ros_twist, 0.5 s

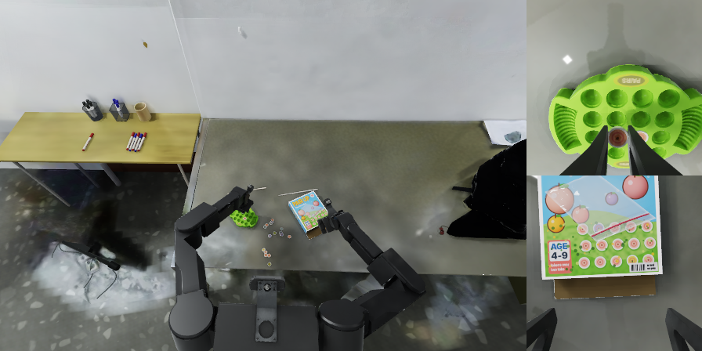R 483 -269 112, 38 19 -90, 43 -90 -1, 85. L 565 142 45, 1 0 -100, -43 -90 0, 15. Camera -82 -12 1330, 56 4 -83, 4 -100 -2

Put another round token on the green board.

right_twist: {linear: {x: 0.000, y: 0.000, z: 0.000}, angular: {x: 0.00, y: 0.00, z: 0.00}}
right_gripper: {position: 0.086}
left_twist: {linear: {x: 0.006, y: -0.002, z: -0.014}, angular: {x: 0.00, y: 0.00, z: 0.00}}
left_gripper: {position: 0.000}
